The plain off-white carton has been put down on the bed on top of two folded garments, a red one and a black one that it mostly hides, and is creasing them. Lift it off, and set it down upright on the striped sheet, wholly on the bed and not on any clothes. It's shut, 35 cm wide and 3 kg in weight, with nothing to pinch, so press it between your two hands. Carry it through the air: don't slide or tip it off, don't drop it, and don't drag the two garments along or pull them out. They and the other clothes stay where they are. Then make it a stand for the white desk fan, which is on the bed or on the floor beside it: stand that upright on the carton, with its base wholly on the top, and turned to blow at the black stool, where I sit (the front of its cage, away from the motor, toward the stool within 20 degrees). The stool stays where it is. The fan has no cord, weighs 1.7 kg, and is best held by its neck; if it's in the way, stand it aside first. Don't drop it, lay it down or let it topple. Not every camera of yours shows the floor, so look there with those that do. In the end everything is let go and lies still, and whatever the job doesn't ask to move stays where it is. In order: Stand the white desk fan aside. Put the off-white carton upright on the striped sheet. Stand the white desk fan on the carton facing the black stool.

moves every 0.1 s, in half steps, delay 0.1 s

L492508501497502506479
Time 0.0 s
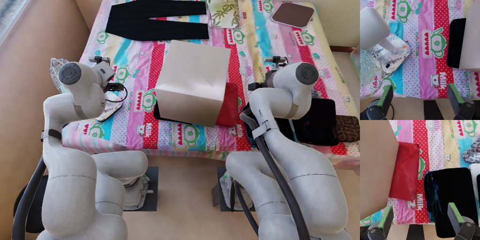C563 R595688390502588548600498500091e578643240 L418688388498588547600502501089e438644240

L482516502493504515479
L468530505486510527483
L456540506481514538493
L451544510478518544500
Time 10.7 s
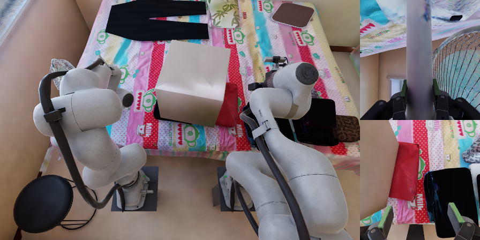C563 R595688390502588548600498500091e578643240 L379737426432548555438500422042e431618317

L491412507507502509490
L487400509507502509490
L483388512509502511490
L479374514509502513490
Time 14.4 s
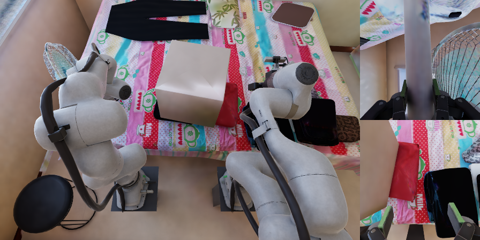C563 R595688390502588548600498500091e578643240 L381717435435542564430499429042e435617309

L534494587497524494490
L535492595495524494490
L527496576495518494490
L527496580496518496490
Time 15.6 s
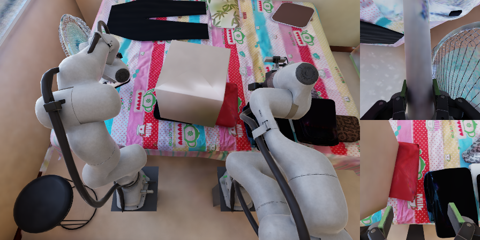C563 R595688390502588548600498500091e578643240 L395709467454541579413500450042e428620325

L533504583494518497490
L538504593494520497490
L531506576494516497490
L533506579496516496490
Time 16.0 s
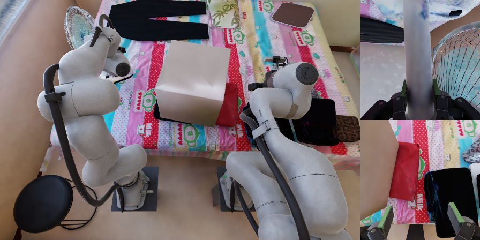C563 R595688390502588548600498500091e578643240 L400707478460541582410499457042e426623332

L537510583494516497490
L544510590493518495490
L535512575493514495490
L539516577493514495490
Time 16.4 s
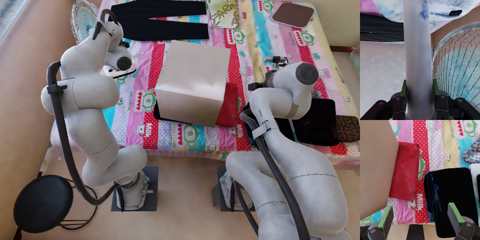C563 R595688390502588548600498500091e578643240 L405706488466541585407499463042e424627339

L541520581493514495490
L548522588493516495490
L539522573493512493490
L545526574495514492490
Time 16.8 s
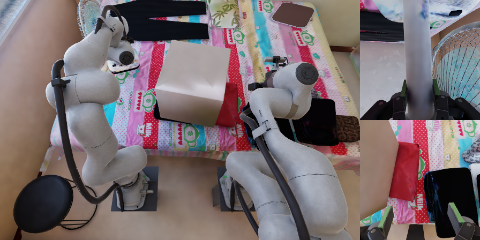C563 R595688390502588548600498500091e578643240 L412707499471541586405498469042e422631346

L549528576495514492490
L556530583495516494490
L544528568493514495490
L550532570493514495490
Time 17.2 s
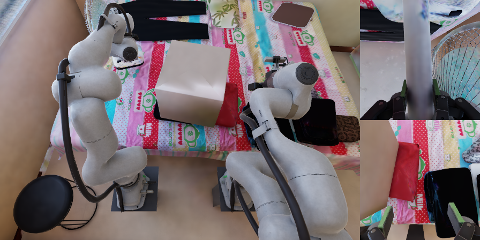C563 R595688390502588548600498500091e578643240 L419708508475541588404498474042e422637353

L555536571493516493490
L561540577495516494490
L550536564495514492490
L554540564495514492490
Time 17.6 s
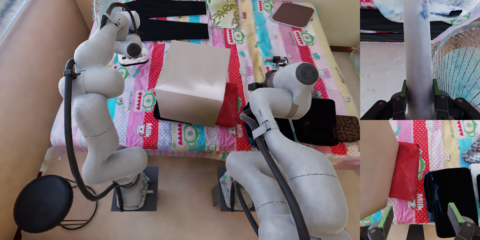C563 R595688390502588548600498500091e578643240 L426710515479542588402498478042e422642359

L560544565495516492490
L568546570495518494490
L555540557497514494490
L555542555497514494490
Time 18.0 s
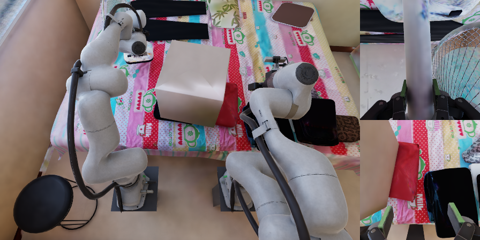C563 R595688390502588548600498500091e578643240 L435714522483542589402497483042e423649365

L551542550497514492490
L546540546495514494490
L542538542495514492490
L531534533497512494490
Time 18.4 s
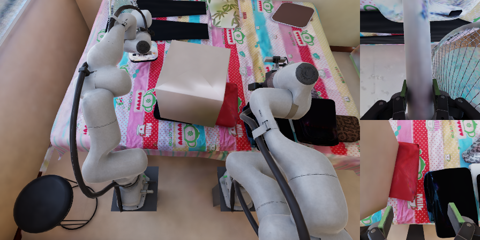C563 R595688390502588548600498500091e578643240 L442717527487543589401497487042e425655369

L527532530497510494490
L524528526497510494490
L524526522497510494490
L524526520497510492490
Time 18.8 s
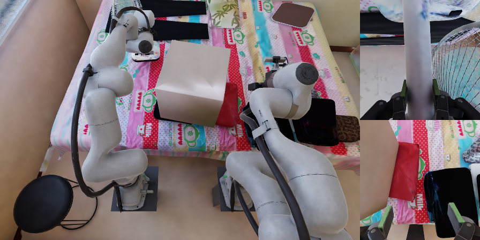C563 R595688390502588548600498500091e578643240 L445719530488542590401497489042e426659372

L524526520497508492490
L524528518497508492490
L524528518497510492490
L517526515497508494490
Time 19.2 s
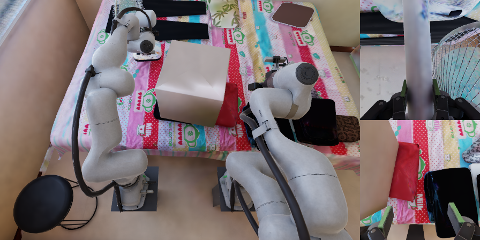C563 R595688390502588548600498500091e578643240 L448720531490542590401497490042e426661373

L511524513495508494490
L507522511495508494490
L505520510495506494490
L505520508497506492490
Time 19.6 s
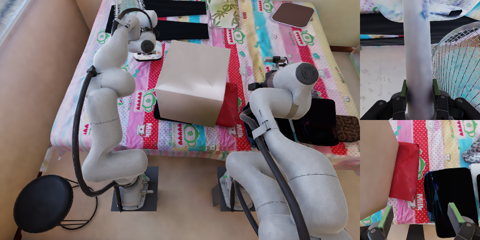C563 R595688390502588548600498500091e578643240 L448720532490543590401497490042e427663374

L507520505497506492490
L505518506497506494490
L502516504497504494490
L498508502
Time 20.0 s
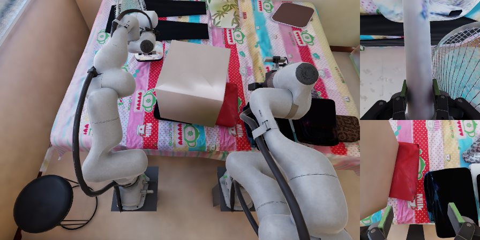C563 R595688390502588548600498500091e578643240 L449723533493544589400500493042e426665375

L496500500
L498494500
L500492500
L502494498
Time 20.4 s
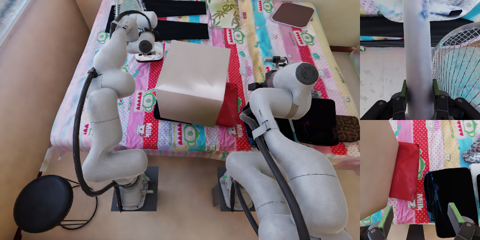C563 R595688390502588548600498500091e578643240 L448723533494544590400500493042e426666375

L504498496
L504500496
L504502496
L504502496
L502502496
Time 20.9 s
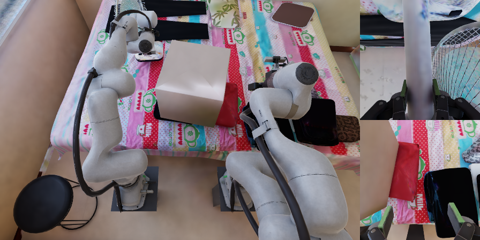C563 R595688390502588548600498500091e578643240 L449723533494544590400501493042e426666375

L500502496
L500502496
L500502496
L497514494
L495524494500500502490
L493538493
L490548495502502500490
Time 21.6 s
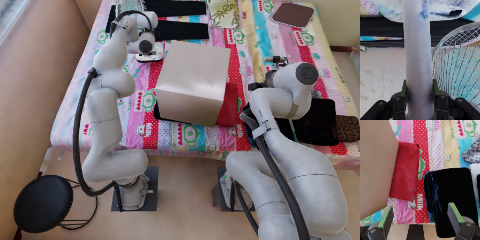C563 R595688390502588548600498500091e578643240 L449725532494545589400500494042e426666375

L488554497
L488556499
L490542503
L494534505
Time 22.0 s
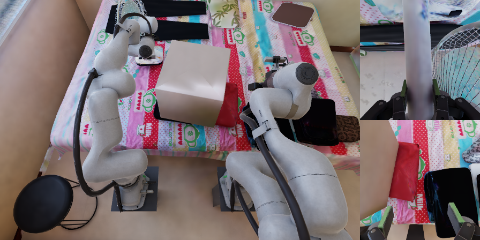C563 R595688390502588548600498500091e578643240 L448733531494545589400499494042e425668376

L497526508
L497522510
L497518512504500500490
L499522514
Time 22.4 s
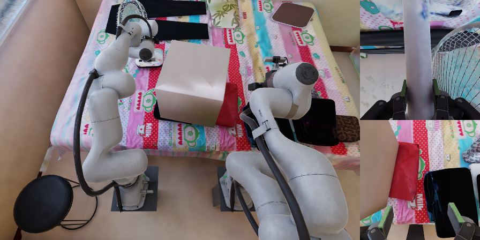C563 R595688390502588548600498500091e578643240 L448736530495545589400499494042e425669376

L501526514502500502490
L503532514
L505536514
L503536514
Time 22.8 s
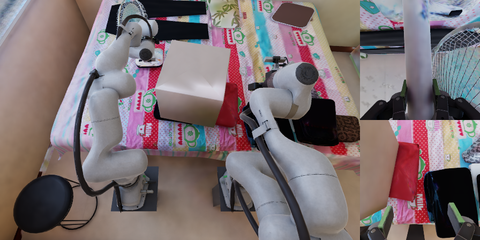C563 R595688390502588548600498500091e578643240 L448736531495545589400499495042e426670377

L503534512
L501534510
L499534510
L499534508
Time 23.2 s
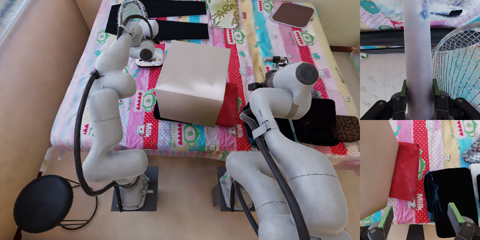C563 R595688390502588548600498500091e578643240 L449736531495545589400498495042e426671377

L499534508
L499532506
L496530504
L494528501
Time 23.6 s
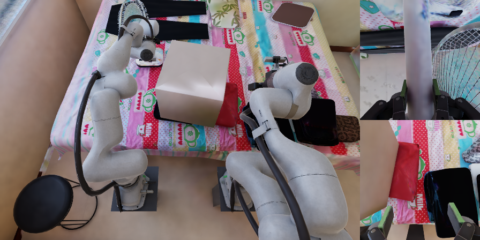C563 R595688390502588548600498500091e578643240 L449737532495543590400497495042e426672378

L494526499
L495526494
L495526494
L495526492
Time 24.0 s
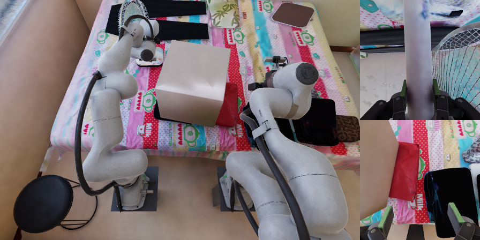C563 R595688390502588548600498500091e578643240 L449737533495543590400498495042e427673378

L495526492
L495526492
L495524494496498500528
L497522494496498500528
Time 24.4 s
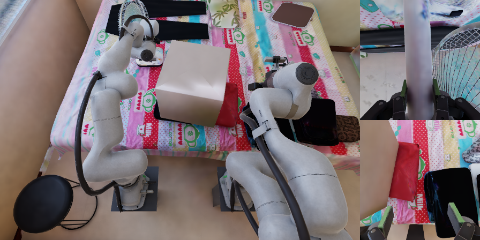C563 R595688390502588548600498500091e578643240 L449737533495543590400498495042e427673378

L498518496498500500528
L504514496498502498520
L504512496498502498511
L495510494
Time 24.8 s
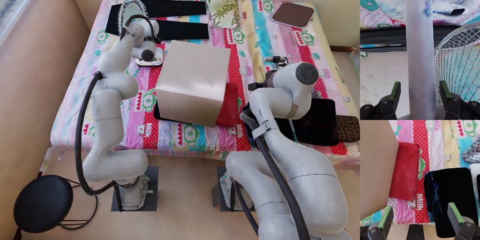C563 R595688390502588548600498500091e578643240 L450737534494542591400497495070e427674378

L496512478
L497514462
L498514436
L501516416
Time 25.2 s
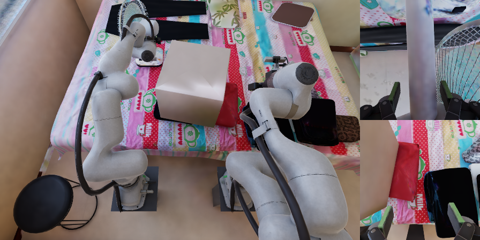C563 R595688390502588548600498500091e578643240 L450736534495540592400497496070e427672378

L500514412492500499500
L504512407492500499500
L506512407490500501500
L506516409490500501500
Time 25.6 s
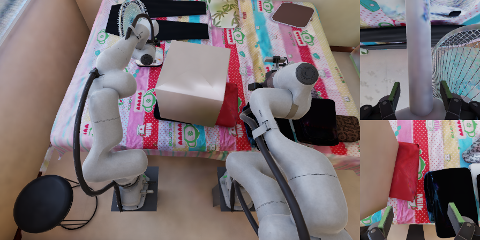C563 R595688390502588548600498500091e578643240 L449736527495539592400498495070e426665375

L507516415490500501500
L507516421490500501500
L507516425490500501500
L506518429492500501500
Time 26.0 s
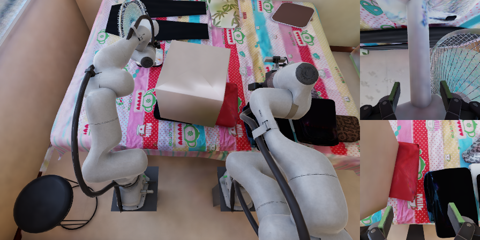C563 R595688390502588548600498500091e578643240 L450736522494539592400497495070e426660372

L506518431492502499500
L506518431492502499500
L506516437492502499500
L505516443492500501500
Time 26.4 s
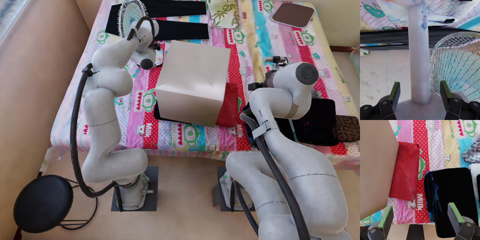C563 R595688390502588548600498500091e578643240 L449736519494539592400498495070e425657371

L508514449492500501500
L508516451492502501500
L508516453492502501500
L508516455492502501500
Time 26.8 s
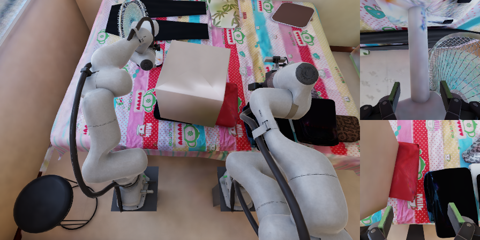C563 R595688390502588548600498500091e578643240 L449736519494539592400498495070e425655370

L508520457492502501500
L508528459490502501500
L509536465490502501500
L508538475492500501500
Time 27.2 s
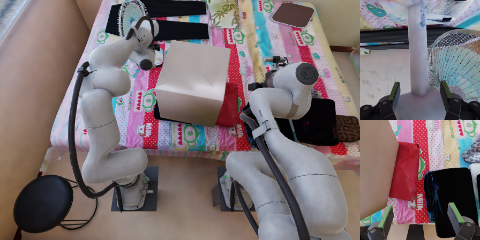C563 R595688390502588548600498500091e578643240 L450734515495540591400497495070e424653368

L507530485
L504518496
L502506502
L501498506
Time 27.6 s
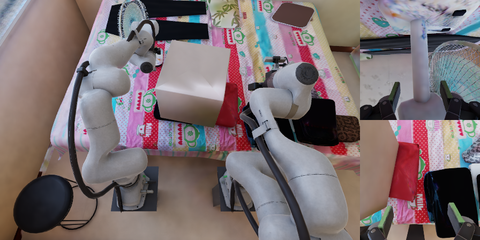C563 R595688390502588548600498500091e578643240 L450738512494543590400497495070e424652367

L501498508
L501498508
L501498508
L501498506
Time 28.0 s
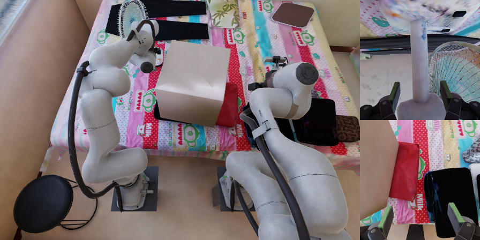C563 R595688390502588548600498500091e578643240 L450738512494543590400498494070e424652367

R498502500496498502460 L489496487496496498460
R496504502492496503460 L477496464490490495460
R494506503486494505460 L461494439485484491460
R492508505483492508460 L448492414481480490460
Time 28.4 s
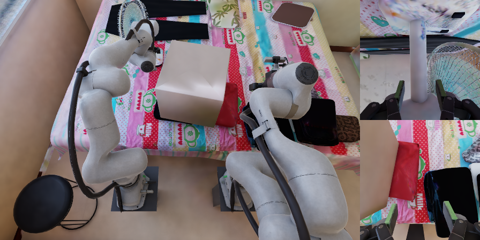C563 R595689390502588547600498500069e578642241 L448738511491545589401501490046e424650366

R491506509481492510460 L445490398479478488460
R491502511483492510460 L456490412483484491464
R489504513483492510460 L456486408483482491474
R487504513481490512461 L455486404481478488484
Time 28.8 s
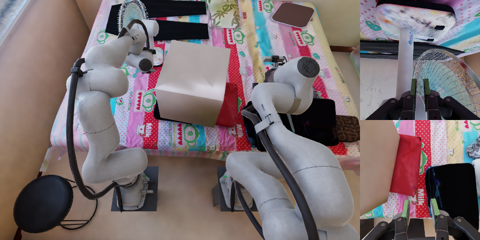C563 R594691390498592539600500503025e581638246 L441736500484554583403506477003e425642359

R487506513481490512470 L457488401481476488494
R485506515479488514480 L455480396481472486500
R485508515477488514490 L454476392481468486500
R485506515479490514500 L461476403483474487500
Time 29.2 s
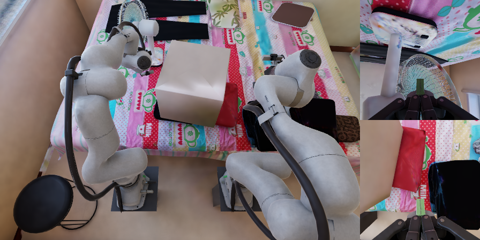C563 R593692391493595531600505507000e583633252 L435734489477563574408511462000e426635351

R486508519477488514500 L459472401485470487500
R484508520477488516500 L459468399485464485500
R485504517481490514500 L467476417487470491500
R484506522479488516500 L470470414487468491500
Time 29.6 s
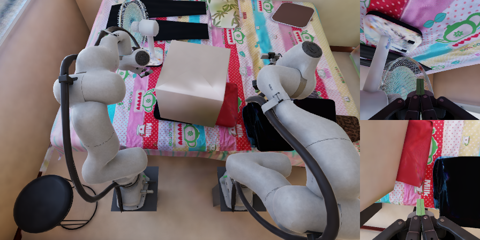C563 R592694393487597521599511510000e586628260 L429730479470570565417515447000e428628343

R482508522477486516500 L472468412485464489500
R480510524476486520500 L474464408485456485500
R480512528476484520500 L474458408485454485500
R481512530476484522500 L478456412485452485500
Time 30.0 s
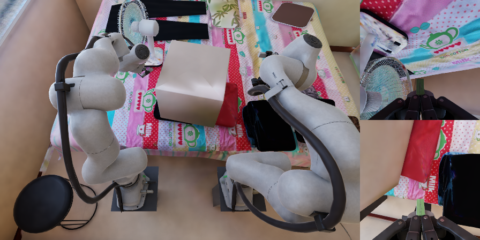C563 R590696395480597512597519514000e588624268 L426727470464576554430516430000e430624335

R481512532476484522500 L482456415485452485500
R481510534476484524500 L487458423485454485500
R481510534478484524500 L490460431485454485500
R481510534478482526500 L495464438484454483500
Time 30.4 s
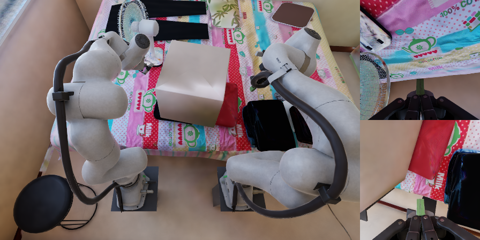C563 R588699398469595500594530518000e590620280 L423721459460584537451515414000e433621328

R479510534480482526500 L499466446484452483500
R479508534482482526500 L504466455484452483500
R481508536484482525500 L509466463484452481500
R481506534484484527500 L513470471484452481500
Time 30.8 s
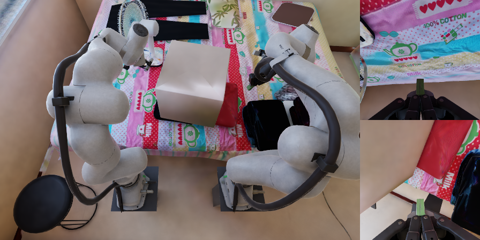C563 R585702401459591489588542522000e590618293 L423718449461590519474509404000e435620325

R481506534487484529500 L518472474484450481500
R483504534489484529500 L522476478484450479500
R483504534491484529500 L527482484484448479500
R485502531493484531500 L531490487484448477500
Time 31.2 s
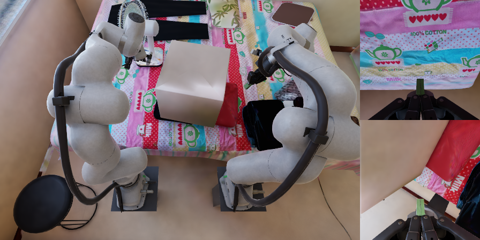C563 R583704405447582479578557526000e589617307 L426714442470595500501500400000e434620326

R485502529493484531500 L533494491484448477500
R486500527495486533500 L537496491484448477500
R486500527495488533500 L537498491484448477500
R488500525497488532500 L539496491482448476500
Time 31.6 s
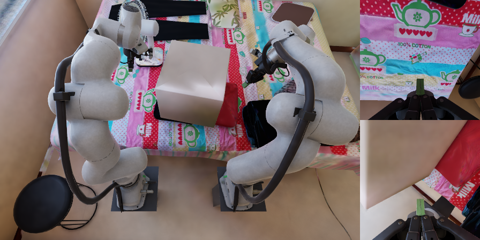C563 R581705407438574474568567529000e587618316 L432713437482598487520490403000e433622329

R490498523499490532500 L539496489482448476500
R492498523499490532500 L537494489478450476500
R492496521499492534500 L535494489476452474500
R494496519501492534500 L533492491473456472500
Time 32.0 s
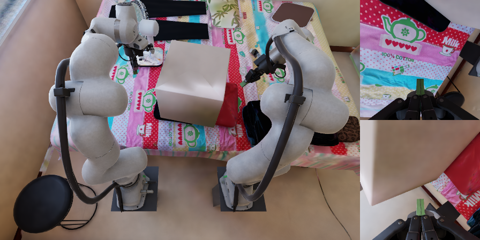C563 R579706409428563469555578531000e586621327 L440713432503596472540473412000e431623334

R494496519501494534500 L530492495471460470500
R494496519501494536500 L522490498467466469500
R494496519501496536500 L518490502467468467500
R494496519501496536500 L515490507467472463500
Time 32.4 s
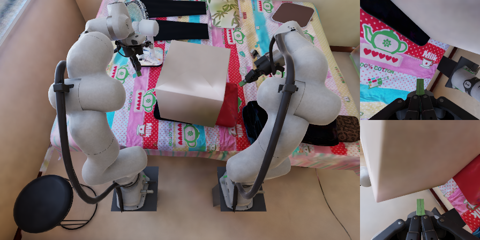C563 R578706410421552468542585533000e586624334 L445711428522589461545455423000e428626338

R494498519501496536500 L511492509466474461500
R492496519503496536500 L509492511466478461500
R492496519503498536500 L507494513466480461500
R489496517503498536500 L507494515468482459500
